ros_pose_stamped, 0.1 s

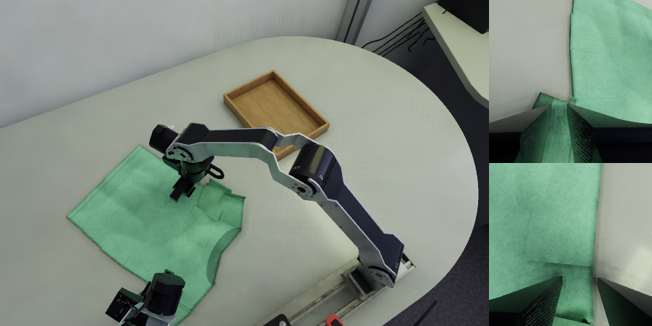R 420 -37 16, 15 9 -98, 49 -87 0, 38. L 218 175 18, 54 11 -83, 49 -85 21, 16. Camera 50 14 733, 43 -25 -87, -50 -86 0
right_pose: {position: {x: 0.4197, y: -0.0375, z: 0.0164}, orientation: {x: -0.963, y: -0.255, z: -0.086, w: 0.022}}
right_gripper: {position: 0.0376}
left_pose: {position: {x: 0.2181, y: 0.1746, z: 0.0180}, orientation: {x: 0.918, y: 0.274, z: 0.286, w: 0.028}}
left_gripper: {position: 0.0165}

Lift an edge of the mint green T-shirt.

right_pose: {position: {x: 0.4217, y: -0.0414, z: 0.0172}, orientation: {x: -0.963, y: -0.255, z: -0.086, w: 0.022}}
right_gripper: {position: 0.0303}
left_gripper: {position: 0.0159}
